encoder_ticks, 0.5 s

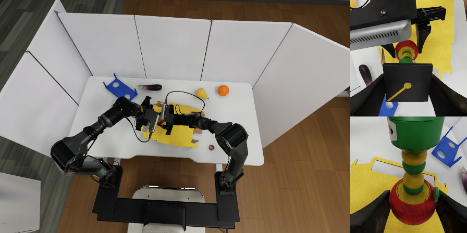R joints 38 105 -54 -73 -26 27, 292 64 153, 26 78 -56, 94 -7 34, 58. L joints -35 78 -66 -1 58 71, 255 102 262, 31 -28 -91, -89 25 -38, 54. Camera -153 -38 1067, 46 2 -89, 5 -100 1
2480,3243,1428,1215,1753,2353,58,1645,2935,1295,2041,2710,2854,54

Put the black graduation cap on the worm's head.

2480,3243,1429,1215,1754,2353,47,1639,2950,1327,2053,2655,2843,48
